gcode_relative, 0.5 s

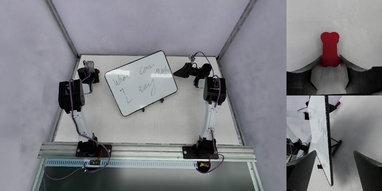R 500 -192 105, 23 97 3, 65 -13 -74, 83. L 526 382 30, 91 -3 -41, -2 -100 3, 36. Camera -173 23 949, 50 0 -86, 1 -100 0

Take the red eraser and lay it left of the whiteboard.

T1 G91 G1 X-0.7 Y0.3 Z0.2 A0.0 B0.1 C0.0 S84.4
T2 G91 G1 X10.3 Y5.0 Z-16.1 A0.0 B-1.1 C0.1 S0.0
